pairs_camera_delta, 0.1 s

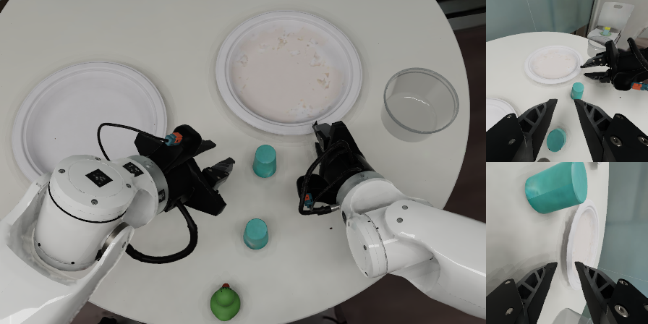R 124 -41 793, -23 -52 82, -16 -81 -56, 27. L -33 -12 687, 48 -27 84, 75 61 -24, 27. Camera 750, 0 -37 -93

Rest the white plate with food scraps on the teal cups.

R: position x=-5 y=-16 z=+9 rotation rx=+0.1 ry=+0.1 rz=+0.0 grip=-1 | L: position x=+0 y=+0 z=+0 grip=-1
